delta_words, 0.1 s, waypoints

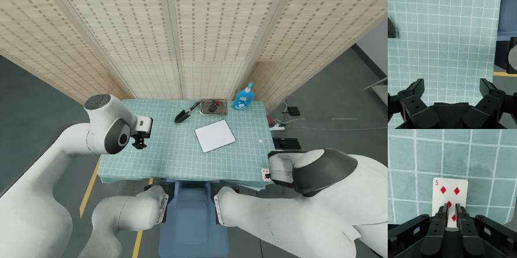R 536 869 -14, 1 100 1, 100 -1 0, 12. L -270 575 185, 1 100 -1, -2 -1 -100, 85. Camera 891, -1 92 38, 100 1 0

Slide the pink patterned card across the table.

R left 6 down 2 near 24 ccw 2 tipleft 1 close 1
